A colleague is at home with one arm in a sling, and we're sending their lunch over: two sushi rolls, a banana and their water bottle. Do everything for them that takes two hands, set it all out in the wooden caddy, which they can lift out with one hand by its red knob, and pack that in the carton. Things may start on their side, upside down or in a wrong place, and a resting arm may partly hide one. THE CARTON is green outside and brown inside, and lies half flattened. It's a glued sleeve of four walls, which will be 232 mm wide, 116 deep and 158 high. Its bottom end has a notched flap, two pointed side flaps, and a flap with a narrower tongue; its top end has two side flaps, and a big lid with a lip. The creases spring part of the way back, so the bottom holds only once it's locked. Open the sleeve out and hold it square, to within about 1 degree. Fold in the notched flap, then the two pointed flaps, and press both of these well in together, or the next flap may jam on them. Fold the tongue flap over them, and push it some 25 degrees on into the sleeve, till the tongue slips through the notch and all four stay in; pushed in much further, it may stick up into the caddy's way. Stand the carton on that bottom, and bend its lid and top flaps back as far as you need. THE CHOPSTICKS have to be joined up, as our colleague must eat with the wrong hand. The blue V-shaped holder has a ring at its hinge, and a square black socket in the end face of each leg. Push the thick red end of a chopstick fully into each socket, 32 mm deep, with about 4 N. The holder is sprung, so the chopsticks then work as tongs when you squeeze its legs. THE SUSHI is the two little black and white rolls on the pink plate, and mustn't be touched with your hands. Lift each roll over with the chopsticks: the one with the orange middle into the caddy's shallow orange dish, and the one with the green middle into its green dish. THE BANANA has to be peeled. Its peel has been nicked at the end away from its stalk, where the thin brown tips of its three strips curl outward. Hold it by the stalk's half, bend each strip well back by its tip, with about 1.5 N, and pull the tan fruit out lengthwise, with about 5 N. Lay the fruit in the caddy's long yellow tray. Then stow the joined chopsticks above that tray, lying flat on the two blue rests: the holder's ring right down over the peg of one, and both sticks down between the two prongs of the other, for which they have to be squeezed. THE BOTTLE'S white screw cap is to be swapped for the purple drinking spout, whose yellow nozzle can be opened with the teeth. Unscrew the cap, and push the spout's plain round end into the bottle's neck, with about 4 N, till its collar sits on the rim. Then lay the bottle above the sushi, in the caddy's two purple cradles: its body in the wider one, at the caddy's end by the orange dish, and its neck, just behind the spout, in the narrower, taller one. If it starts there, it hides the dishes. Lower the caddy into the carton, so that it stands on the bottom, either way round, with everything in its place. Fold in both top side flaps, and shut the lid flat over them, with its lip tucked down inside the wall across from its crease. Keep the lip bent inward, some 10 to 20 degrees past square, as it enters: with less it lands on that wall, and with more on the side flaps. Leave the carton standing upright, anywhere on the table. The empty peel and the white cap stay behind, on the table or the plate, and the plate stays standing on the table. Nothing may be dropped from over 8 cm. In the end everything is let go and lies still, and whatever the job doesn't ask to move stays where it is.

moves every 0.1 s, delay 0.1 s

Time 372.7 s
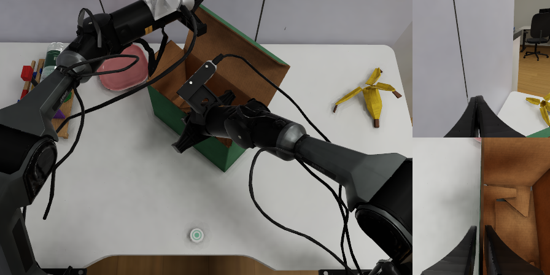C567 R494679338457579543568497573015 L505632384584507555555499416000

R494490507504500504500
R494488508504500504500
R494489508504500504500
R500476503505500503500
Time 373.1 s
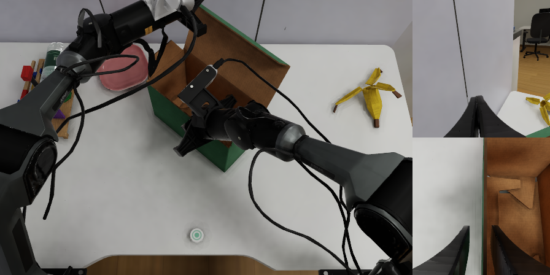C567 R495680337458581541569498573022 L505632384584507554555499416000

R506463498505500503500
R506464498505500503500
R511460500505500500500 L494502490499494501500
R516459500505500498500 L489504480498486502500
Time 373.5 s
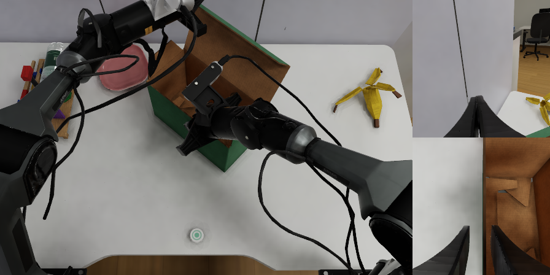C567 R497673335458581542569498572022 L505633383583508555556498417000

R513466502505500498500 L491502484499488502500
R517466512507502493500 L482503488499485501500
R525468520508504486500 L471507491497482501500
R530468523508506482478 L462515491497480502500
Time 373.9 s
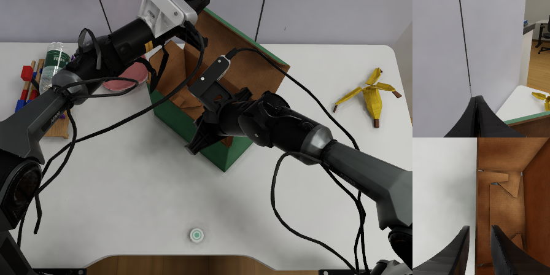C567 R503666335468584543569490572022 L500635377572513568569498427000

R531469523508506482478 L460519491497481502500
R524473520508504486492 L467516493498485501500
R522477519507503486500 L473519488499486501500
R522479519506503486500 L477522483499487501500
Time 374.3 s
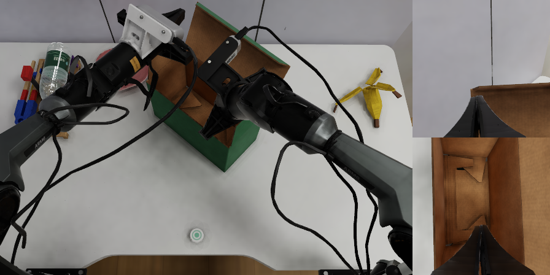C567 R512660339486587548570475567000 L490641374559517579580498440000

R522479519506503486500 L479524480499487501500
R513482515506502491500 L482523478500489501500
R505486511505501496500 L484521476502490500500
R499489509505500500500 L486520477502490500500
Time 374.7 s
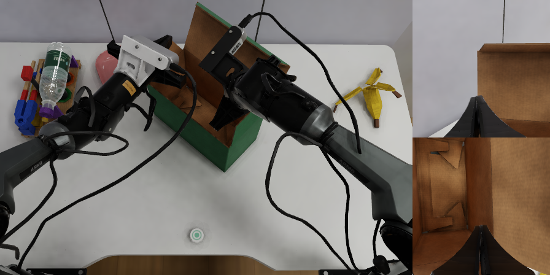C567 R518656342501587550567462564000 L483652365547523585587499451000

R496503507504499502500 L490524487503493499500
R495516507504499502500 L493529496503495499500
R501517502504498502500 L489523508504497499500
R507511497505498502500 L485519515
